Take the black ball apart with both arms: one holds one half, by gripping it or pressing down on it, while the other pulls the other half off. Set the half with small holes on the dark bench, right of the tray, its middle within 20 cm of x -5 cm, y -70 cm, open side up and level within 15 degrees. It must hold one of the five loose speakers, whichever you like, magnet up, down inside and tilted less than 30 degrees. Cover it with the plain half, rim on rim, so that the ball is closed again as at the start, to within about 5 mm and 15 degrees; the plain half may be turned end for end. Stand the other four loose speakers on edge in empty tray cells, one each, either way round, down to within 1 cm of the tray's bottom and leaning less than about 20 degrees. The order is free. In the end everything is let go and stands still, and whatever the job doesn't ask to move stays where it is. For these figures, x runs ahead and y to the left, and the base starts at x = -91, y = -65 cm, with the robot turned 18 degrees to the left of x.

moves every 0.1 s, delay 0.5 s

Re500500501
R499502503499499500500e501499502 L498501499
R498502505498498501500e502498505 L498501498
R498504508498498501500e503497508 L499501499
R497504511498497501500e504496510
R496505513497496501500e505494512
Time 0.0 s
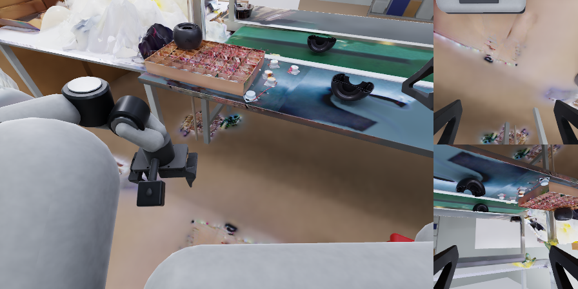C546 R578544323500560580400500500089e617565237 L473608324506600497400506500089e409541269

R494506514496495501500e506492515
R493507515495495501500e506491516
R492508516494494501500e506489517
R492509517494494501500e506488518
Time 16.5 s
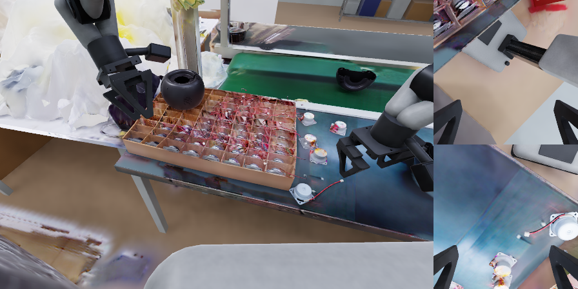C546 R575595319501600501403501475089e620521258 L463568333536584459555445437089e450489274

B518507496
B518507497
B518508497
B518508497
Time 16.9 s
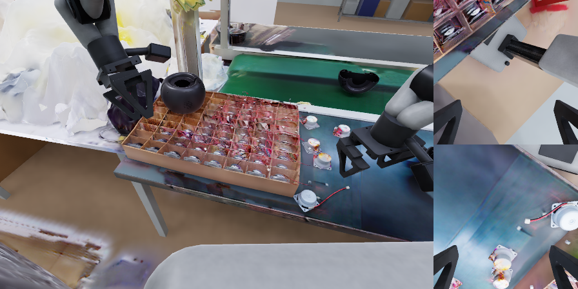C546 R575592319501600501403501474089e621519259 L463566332537584459556445438089e451487273

B518508497
B518508496
B518507496
B518507497
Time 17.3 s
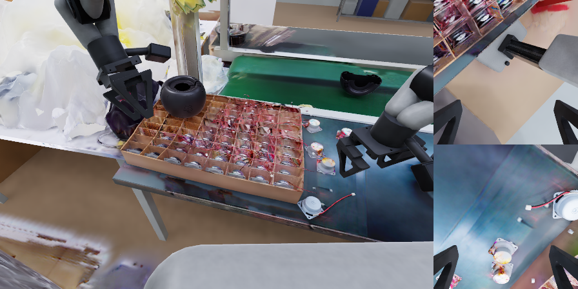C545 R576590322501600501403501475089e621517262 L464563335536584459555445437089e451484277

B518507497
B518508497
B518508497
B517508497
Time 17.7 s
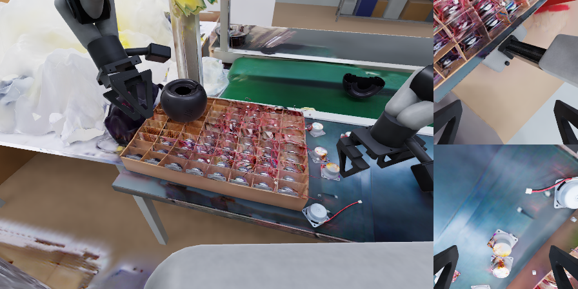C547 R577590321501600501403501475089e622517260 L465563334536584459555445437089e452485276

B517508497
B517507497
B518507496
B518507496
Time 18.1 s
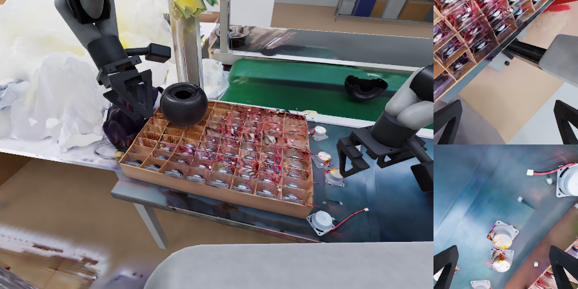C546 R575593316501600501403501474089e620520256 L463566329537584459556445438089e451487270

B518508497
B518508497
B518508497
B518508497
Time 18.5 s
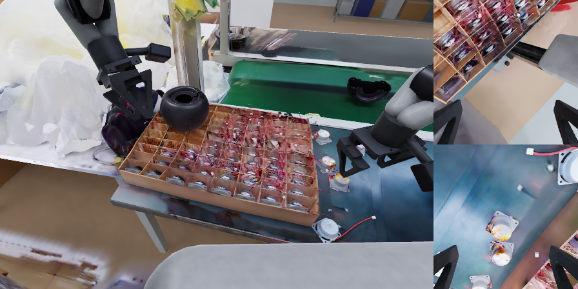C546 R574594319501600501403501474089e620521259 L462567332537584459556445438089e450488274

B518508497
B513506498
B508504499
hold
